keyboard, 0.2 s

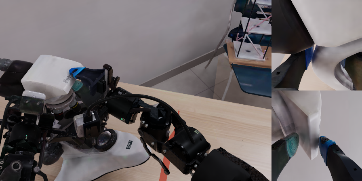R -130 445 417, -85 -8 52, 9 -100 -1, 27. L -234 533 423, -11 20 97, 94 34 3, 29. Camera 798, 0 76 65, 100 0 0

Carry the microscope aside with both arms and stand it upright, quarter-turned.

R> a5 f2 w2 e1 x27 L> a4 f2 q1 x29
